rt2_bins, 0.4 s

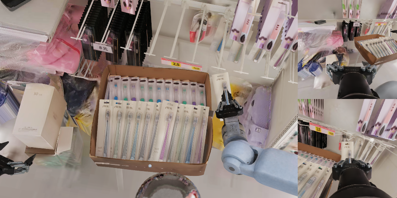R 557 -212 727, 93 3 -36, 12 -96 24, 10. L 291 461 767, 74 -30 -60, -36 -93 2, 103. Camera -87 27 1950, 44 3 -90, 6 -100 0

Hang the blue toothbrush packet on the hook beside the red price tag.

0 132 131 129 127 123 129 255 128 128 128 128 128 128 0
